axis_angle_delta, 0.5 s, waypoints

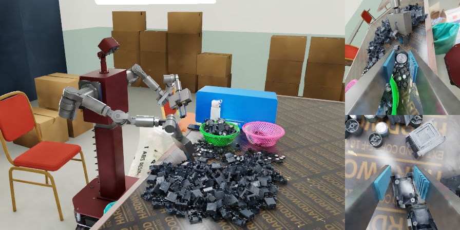R 597 -101 21, 28 33 -90, 76 -65 0, 38. L 482 98 206, 39 -71 -58, -86 -6 -51, 23. Camera 1034 -1616 863, -32 88 -34, 94 34 0

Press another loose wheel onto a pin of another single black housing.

right position: -0.1 0.1 0.9; rotation: -0.01 0.98 -0.19 0.1; gripper: 0.0
left position: 0.0 0.0 0.0; rotation: -0.27 -0.88 -0.40 0.1; gripper: 0.0
